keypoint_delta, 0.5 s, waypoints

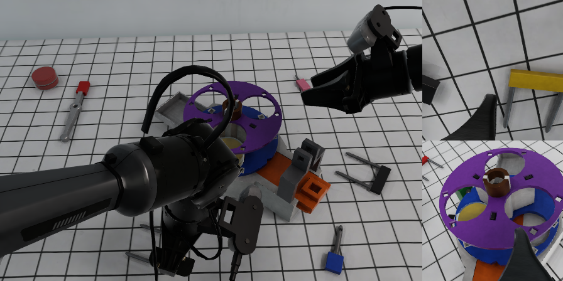R 144 389 414, -79 53 30, 46 20 86, 42. L -51 513 239, -14 99 9, -26 5 -96, 81. Camera 581, -2 77 63, 100 2 0

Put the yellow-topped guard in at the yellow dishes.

R500500500500500500500500500 L509508497468492500486500504
